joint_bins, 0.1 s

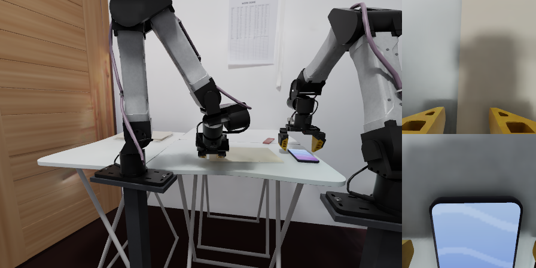R joints 12 115 78 -47 1 7, 378 -194 25, 9 1 -100, 9 -100 0, 94. L joints -62 89 31 -19 -41 -71, 212 115 22, 66 17 -73, 25 -97 0, 32. Camera -387 -21 221, 94 27 -20, 28 -96 0

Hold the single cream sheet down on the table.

128 129 128 128 128 128 255 128 128 128 128 129 128 87
